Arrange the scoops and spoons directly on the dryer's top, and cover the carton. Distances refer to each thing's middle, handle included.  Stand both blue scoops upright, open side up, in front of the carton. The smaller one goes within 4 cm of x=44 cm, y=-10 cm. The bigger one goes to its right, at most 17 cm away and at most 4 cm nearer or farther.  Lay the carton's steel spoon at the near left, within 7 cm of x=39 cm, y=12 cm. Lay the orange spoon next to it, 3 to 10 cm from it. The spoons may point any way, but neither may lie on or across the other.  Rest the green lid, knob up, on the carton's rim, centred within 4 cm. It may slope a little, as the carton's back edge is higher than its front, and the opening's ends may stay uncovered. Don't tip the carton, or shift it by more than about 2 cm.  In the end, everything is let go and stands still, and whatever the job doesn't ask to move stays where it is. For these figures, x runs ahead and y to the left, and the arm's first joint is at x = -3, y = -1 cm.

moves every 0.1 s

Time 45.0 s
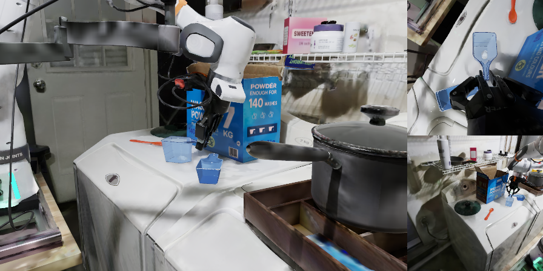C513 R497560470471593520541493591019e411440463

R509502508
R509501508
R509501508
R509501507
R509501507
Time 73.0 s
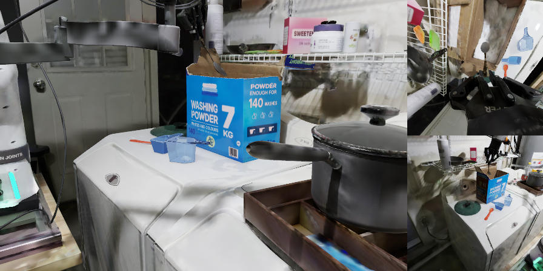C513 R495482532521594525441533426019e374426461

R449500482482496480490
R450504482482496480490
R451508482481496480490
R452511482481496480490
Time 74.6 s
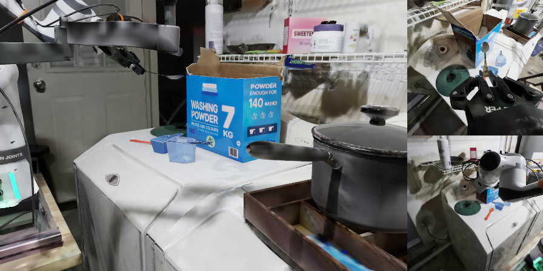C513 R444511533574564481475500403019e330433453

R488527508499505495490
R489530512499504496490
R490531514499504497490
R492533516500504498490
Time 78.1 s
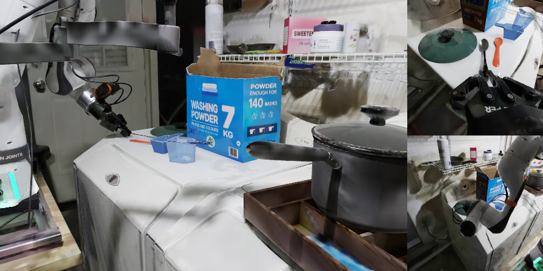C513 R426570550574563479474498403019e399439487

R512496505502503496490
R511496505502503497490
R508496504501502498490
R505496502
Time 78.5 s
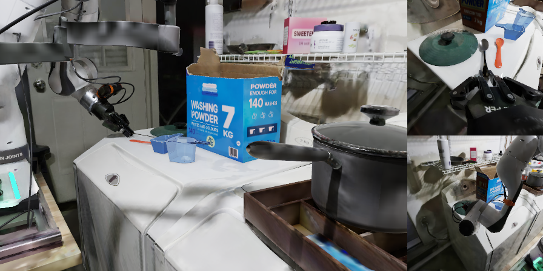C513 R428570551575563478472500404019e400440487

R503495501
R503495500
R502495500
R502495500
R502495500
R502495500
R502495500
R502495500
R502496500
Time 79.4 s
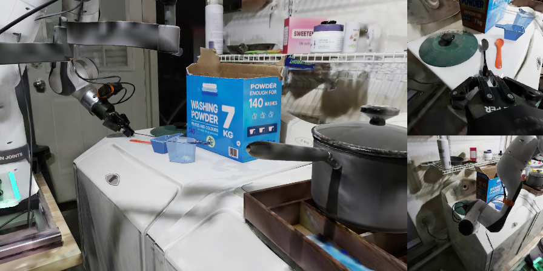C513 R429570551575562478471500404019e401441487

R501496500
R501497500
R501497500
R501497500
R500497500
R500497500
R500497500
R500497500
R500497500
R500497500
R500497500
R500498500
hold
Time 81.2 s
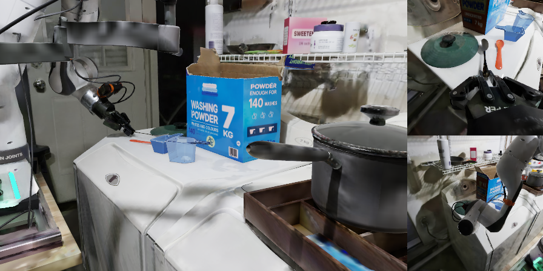C513 R429569552576562478472501404023e400440487

R500500499500500500522
R500501499500500500513
hold
hold
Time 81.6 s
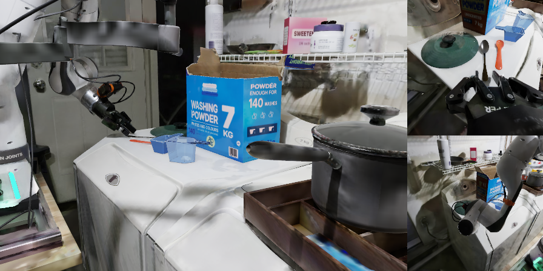C513 R429569552576562478472501404041e399440487

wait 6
R494490501501501500500
R489479503
R490465506508506503500
R493454507514511506500
R505451510518515508509
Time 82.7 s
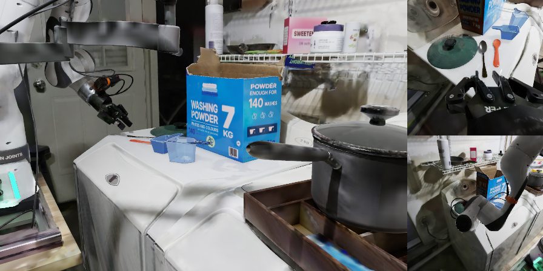C513 R425562554572566478465508407042e392435483

R517453510520516508509
R525459511519516508513
R529463513519516507506
R531466515518516507511
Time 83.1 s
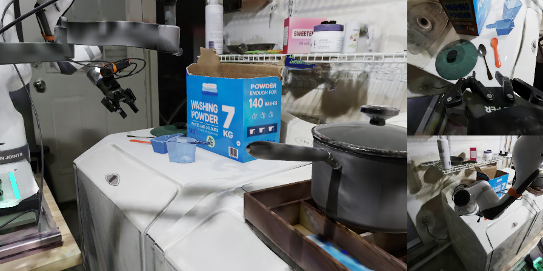C513 R430551557561576480446522418056e375428476

R531469518518516508506
R532473519518517509512
R533477520518517510507
R533481521518518512512
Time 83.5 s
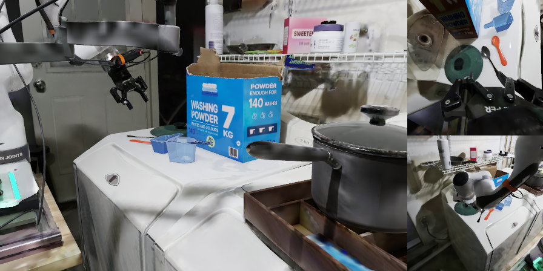C513 R438544560553583483431531435069e369428476

R533485521517518513506
R533490522517520514510
R533495523518521515506
R534500521517523516507
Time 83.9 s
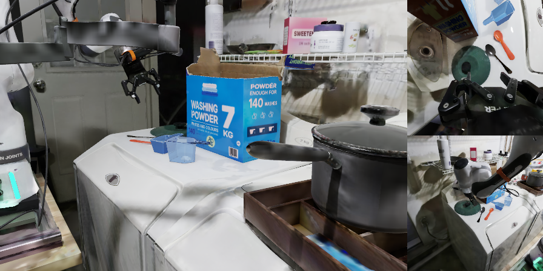C513 R448540564543589487418533454081e377428475

R535503519516523517500
R535506518515524517500
R535508517514524517500
R535511517513525517500
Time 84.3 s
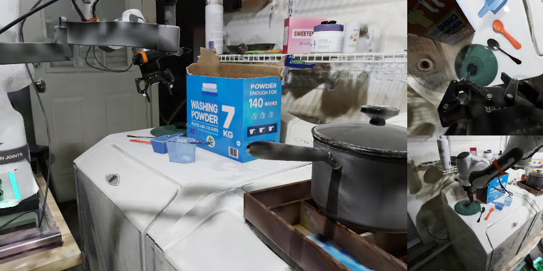C513 R457540567532594491407529476083e390431473

R535513517512525518500
R535518517510525518500
R533521517509523517500
R525518515507518514500
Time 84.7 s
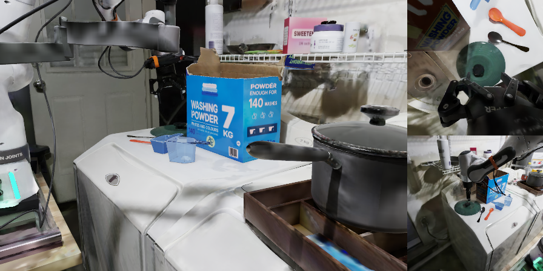C513 R468545569516599495401516504083e405438473

R519520514506515512500
R514518512505513511500
R512516510504512509500
R511514508503510508500
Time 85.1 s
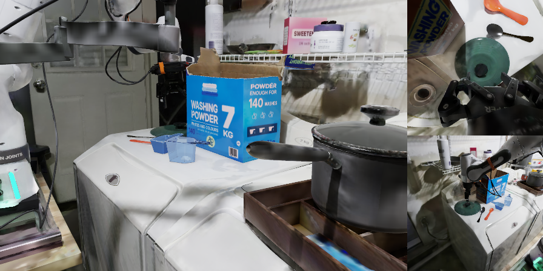C513 R472550571508600498402508517083e413443473

R510512507502509507500
R509510507502507507500
R508509506502506506500
R507509505502505505500
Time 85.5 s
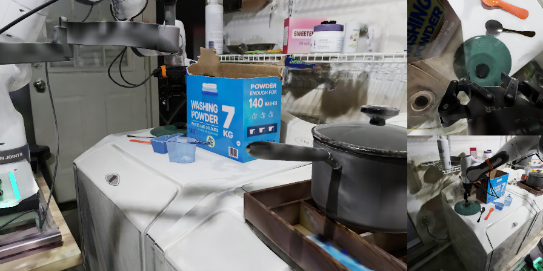C513 R473554571504600499403504523083e416446474

R506510505501505505500
R505508505501504504500
R505506505501503504500
R505503504501502503500
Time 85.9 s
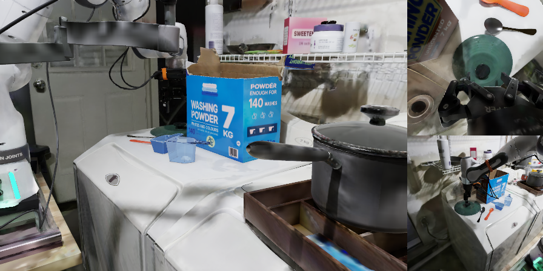C513 R473556572502600499403502525083e417447474

R506501504501502503500
R506500504501502503500
R505500503501502503500
R505501503501501503500
R505501503
R505501503
R505501503
R505501503
R505500503
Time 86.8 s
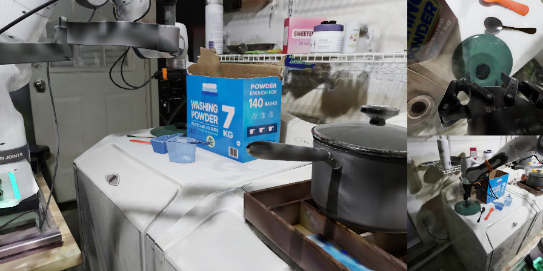C513 R473556572502600499403502526083e417447475

R505500502
R503500502
R502500501
hold
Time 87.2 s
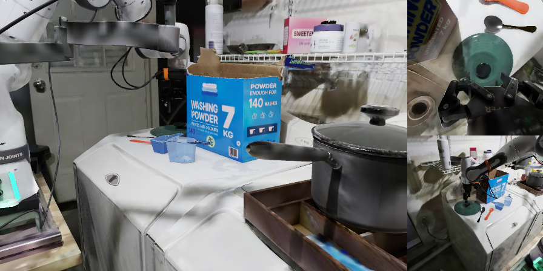C513 R474556573500600500404500527083e418448475

hold
hold
hold
hold
hold
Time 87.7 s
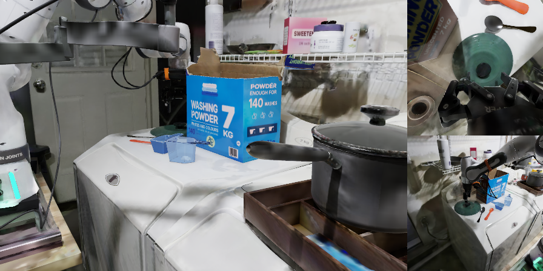C513 R474556573500600500404500526083e418448475

hold
hold
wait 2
R500510500
R500518500
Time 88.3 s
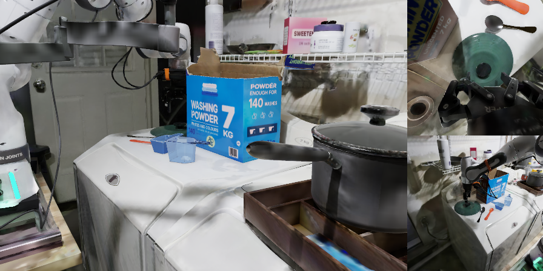C513 R474557572499600499403499526083e419449475

R500524501
R501520502
R502518504
R504515504502501497500
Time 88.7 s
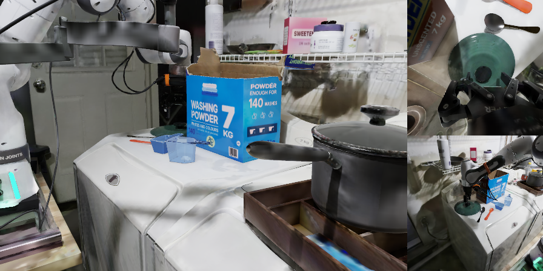C513 R473562572496600498403497526083e420451476

R505513504502501496500
R505513504502501496500
R504513504502501496500
R503513503502501496500
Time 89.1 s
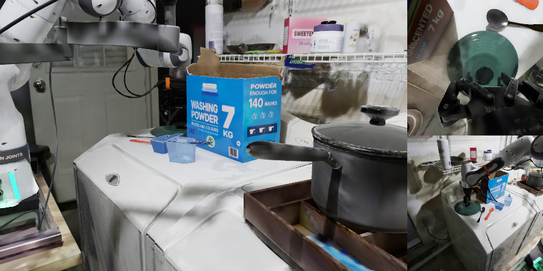C513 R473566572497600499403497525083e422452477

R503513503501501496500
R503510503501501496500
R502507503501502497460
R503504503502502497460
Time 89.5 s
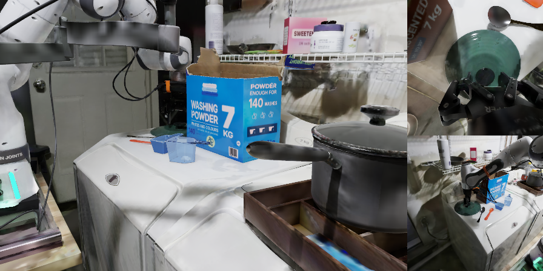C513 R473568572497600498403497524075e422453478

R503502503502502496460
R504502503502502496460
R503502503502502496460
R503502503502502497460
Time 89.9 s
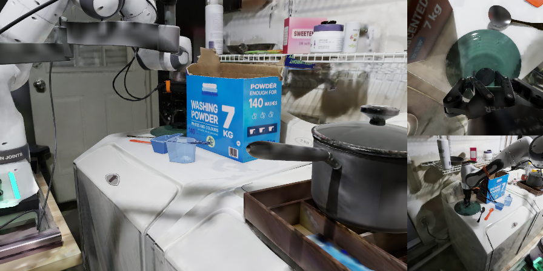C513 R473568572497600498403497524055e422453478

R503502503502502497460
R503502503502502497460
R503502503502502497490
R503502503502502497490
R503502503502502497490
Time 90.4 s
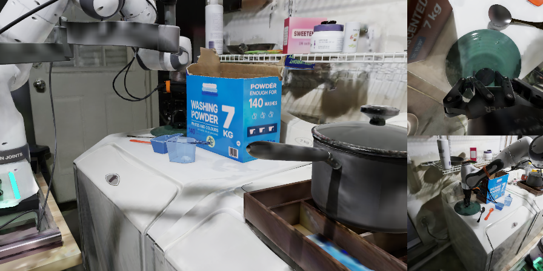C513 R474568573497600499403498525055e422453478

R502502502501502497490
R502502501501502497490
R501502500
R500502499
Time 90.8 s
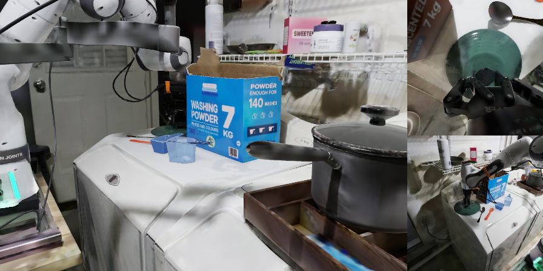C513 R474568573499600500403499526055e422453478

R500502499
R499502499
R499502498
R499502498
R499502498
R499502498
R499502498
R499502498
R499502498
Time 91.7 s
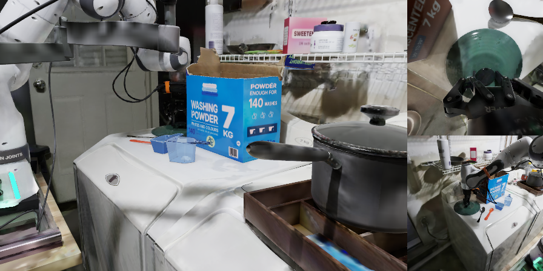C513 R474568574500600500404500527055e422453478

R499502497
R499502497
R499502497
R498490500
R497478502
R489456509
R482434516
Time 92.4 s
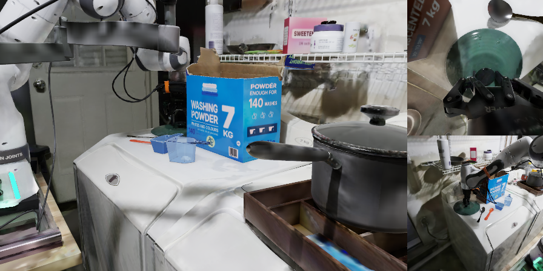C513 R474567575500600501404500527055e421452478

R474413512
R479422506
R478418496
R476418482499499499490
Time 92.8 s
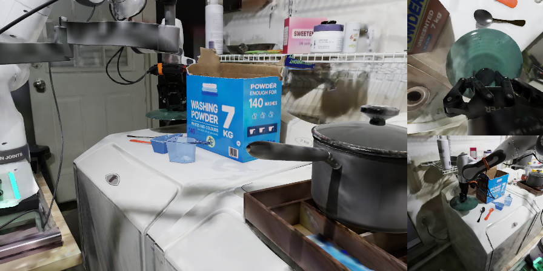C513 R468549579501600502404501528055e413445477

R472415472500499499490
R477432472
R476433464499497497490
R473433460499497497490
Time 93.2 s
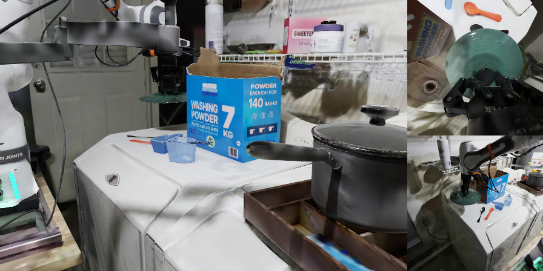C513 R463533575502600504404501529055e402436473

R471427454500497497490
R478440461499497496490
R478437458498497494490
R477437454499497494490
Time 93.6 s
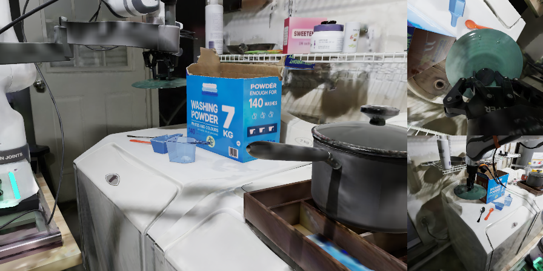C513 R458518565504600506404502529055e379428472

R477431449500496494490
R483442459500496495490
R485440458501496494490
R485441457503496496490
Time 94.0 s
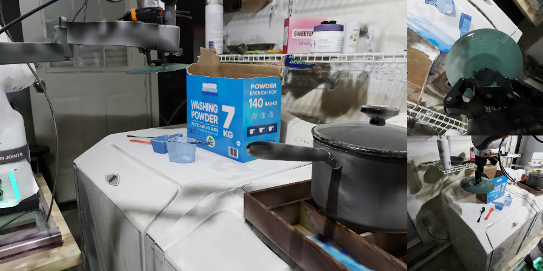C513 R456503550510599506405508530055e355428473

R489445456504495497490
R494448457504495497490
R499456461504495498490
R502462466504495499490
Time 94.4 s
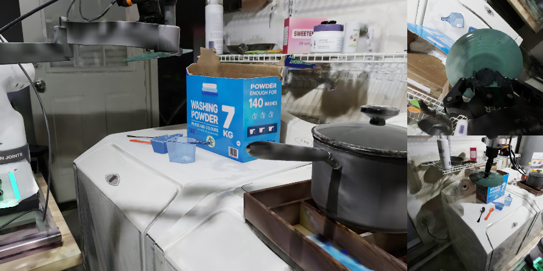C513 R458492535514599507406512531055e345429471

R507468469504494499490
R512471471504494499490
R516474472504494499490
R520476473504494499490
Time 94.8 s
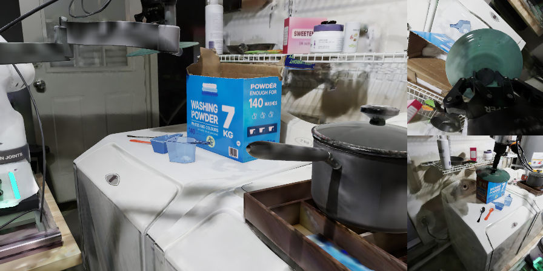C513 R463487525516598509406513531055e344429469

R525478474503494499490
R529480475503494499490
R535481477502495498490
R540480479502495498490
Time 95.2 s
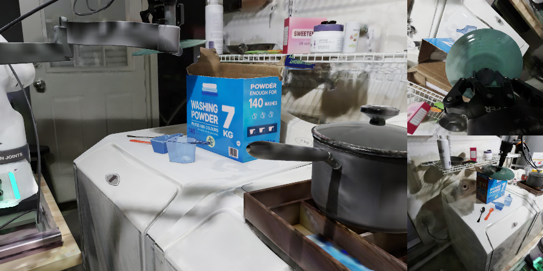C513 R472486514517598511406513532055e347428467

R544480482502494498490
R547479484502494499490
R549479485502494499490
R552480488502494499490
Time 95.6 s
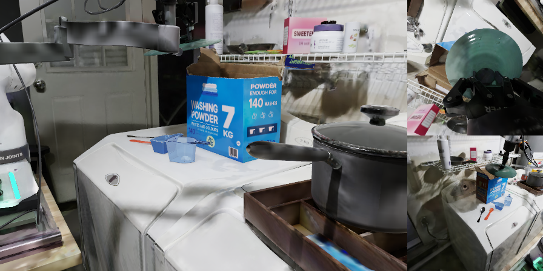C513 R481486507517598511406513532055e354427466

R554481491502494499490
R554482493503494499490
R555485499503494499490
R557487504503494499490
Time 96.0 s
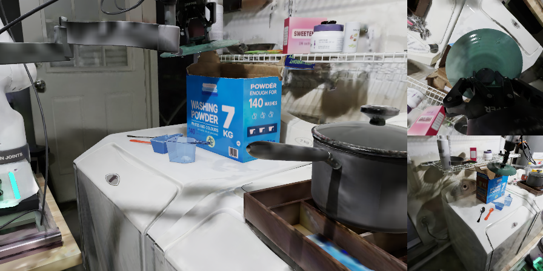C513 R496487501518598511406513531055e368426464

R556489509502494499490
R555494516502495499490
R552498523503495499490
R549500529503496500490
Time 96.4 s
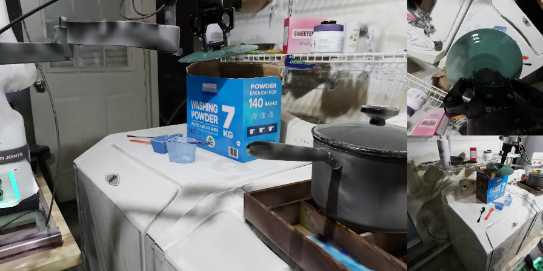C513 R509491501518598510405514529055e381427463

R536494526503497500490
R528497524503498499490
R522499521503498499490
R516499518503498499490
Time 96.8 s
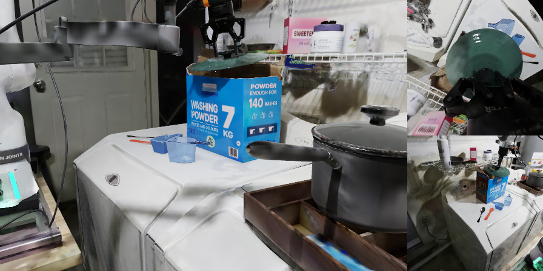C513 R517498505517598511405513529055e391430462

R512498516503498499490
R510496514503498499490
R508494513502498498490
R506493512502498498490
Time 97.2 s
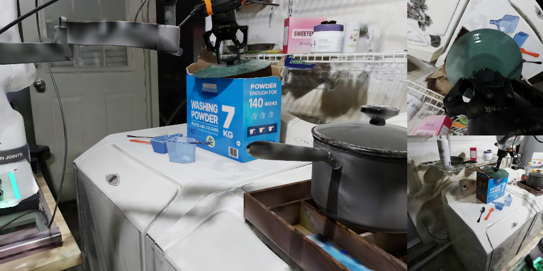C513 R519503507516598512405512529055e394431462

R504491511502498498490
R503492511502498498490
R503492510
R502495510
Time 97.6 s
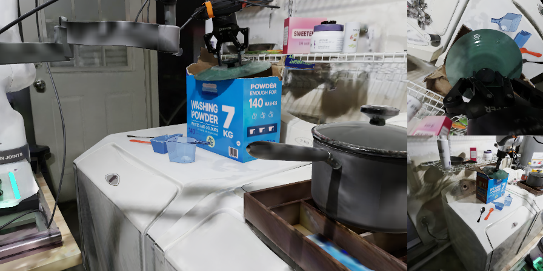C513 R520504507517598512405513529055e395431462

R502494510
R501494510
R501494510
R501494510
R501494510
R501494510
R501494510
R501494510
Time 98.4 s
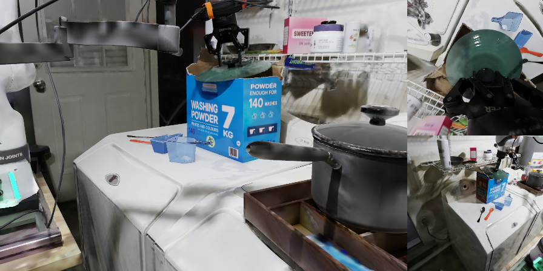C513 R520504508518598512405514528055e395431462

R501494508
R501495506
R501495503
R501495501
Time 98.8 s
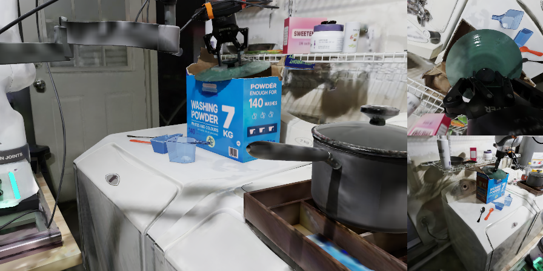C513 R520504510518598513405514527055e395431462

R501496500
R501496500
R501496500
R501496500
R501496500
R501496500
R501496500
R501496500
R501496500
R501497499
R500498499
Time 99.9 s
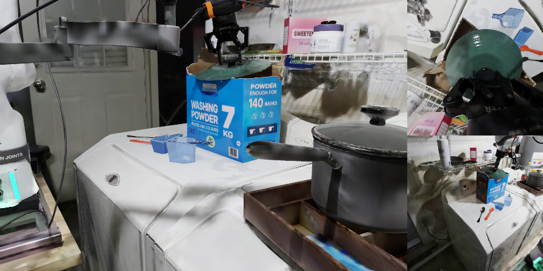C513 R521503510519597514405514528055e395431462

R499499498
R499499498
R499499498
R498499498
R498500498
R498500498
R498500498
R498500498
R498500498500500501528
R498500498500500501528
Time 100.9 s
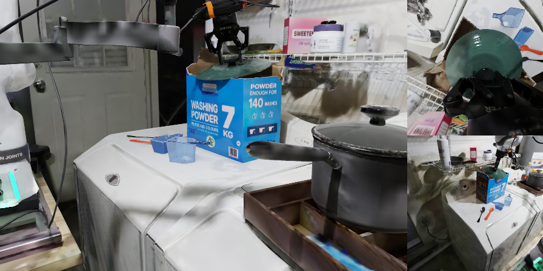C513 R521502510519597514405514528059e395431462

R498500498499500501528
R496504497499500502521
R493510496498499503512
R492514496498499504500
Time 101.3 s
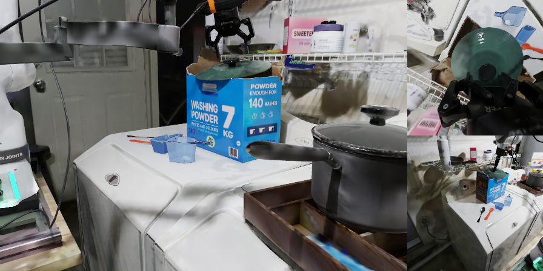C513 R523499511521597515405516528083e395431462

R492515496498500504500
R492515496498500504500
R492516496498500504500
R492516496498500503500
R493516496498500503500
R493516496498500503500
R493516496498500503500
R490504495498500503500
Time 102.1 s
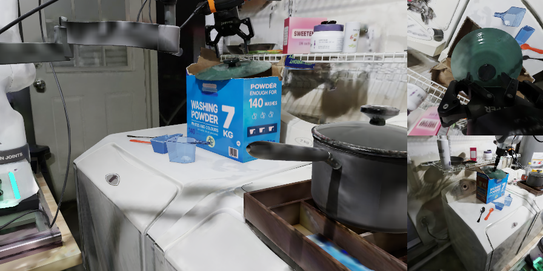C513 R522499511520597515405515528083e395431462

R488491493498500503500
R485469490499500503500
R483449488
R485459489
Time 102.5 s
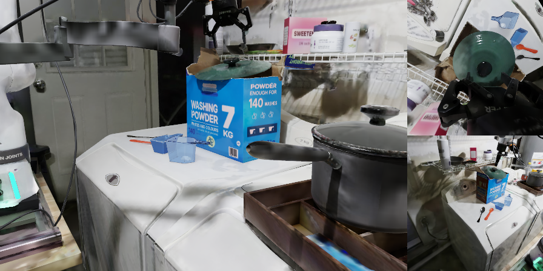C513 R520489509519597515405514527083e394431462

R488476491
R492497493
R495509494
R496513494499500503500
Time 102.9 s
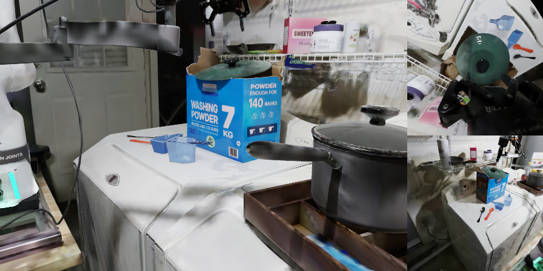C513 R518483509520597514405515527083e391430462

R496512495
R496512495
R497512496
R497512496
R497512496
R497512496
R497511496
R497510496
R498508496
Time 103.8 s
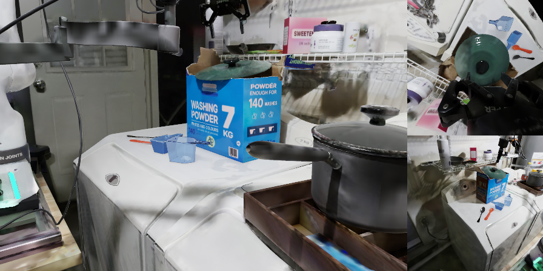C513 R518484508518597514405513527083e392430462

R497505497
R497504498
R497504498
R497504498
R497504498
R497504498
R497504498
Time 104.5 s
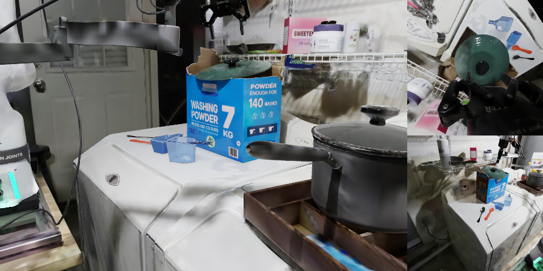C513 R518485508517597514405513527083e392430462

R498502498
R498501498
R499500498
R499499499
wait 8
